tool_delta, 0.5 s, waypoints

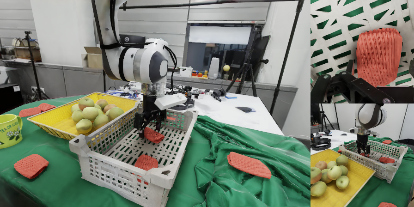R -3 319 525, -2 100 -2, -68 -2 -73, 87. Camera 357, 2 34 94, 100 -5 0

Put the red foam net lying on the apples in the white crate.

R500492504503500499501
